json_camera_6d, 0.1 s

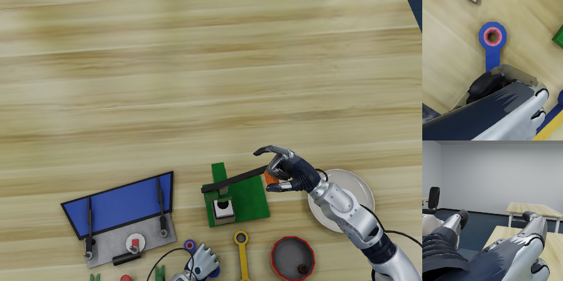R 100 60 654, -93 16 -33, -28 -89 36, 58, tips 17 60 138, 18 132 135, -1 78 86, -15 79 84, -29 84 78. L -14 341 964, -1 31 95, 71 -66 22, 27, tips -6 79 133, -8 120 132, 4 82 83, 18 84 81, 32 88 73. Camera 1030, -2 -43 -90
{"right": {"position": [0.100, 0.060, 0.654], "rotation": [0.232, -0.426, -0.875, -0.281, -0.890, 0.359], "gripper": 0.058, "thumb": [0.017, 0.060, 0.138], "index": [0.018, 0.132, 0.135], "middle": [-0.001, 0.078, 0.086], "ring": [-0.015, 0.079, 0.084], "little": [-0.029, 0.084, 0.078]}, "left": {"position": [-0.014, 0.341, 0.964], "rotation": [-0.700, -0.681, 0.214, 0.714, -0.665, 0.219], "gripper": 0.027, "thumb": [-0.006, 0.079, 0.133], "index": [-0.008, 0.120, 0.132], "middle": [0.004, 0.082, 0.083], "ring": [0.018, 0.084, 0.081], "little": [0.032, 0.088, 0.073]}}

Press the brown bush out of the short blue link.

{"right": {"position": [0.100, 0.060, 0.654], "rotation": [0.232, -0.426, -0.875, -0.281, -0.890, 0.359], "gripper": 0.062, "thumb": [0.017, 0.060, 0.138], "index": [0.018, 0.132, 0.135], "middle": [-0.001, 0.078, 0.086], "ring": [-0.015, 0.079, 0.084], "little": [-0.029, 0.084, 0.078]}, "left": {"position": [-0.014, 0.338, 0.959], "rotation": [-0.700, -0.681, 0.213, 0.714, -0.665, 0.221], "gripper": 0.032, "thumb": [-0.005, 0.080, 0.132], "index": [-0.008, 0.119, 0.132], "middle": [0.004, 0.082, 0.083], "ring": [0.018, 0.084, 0.081], "little": [0.032, 0.088, 0.073]}}
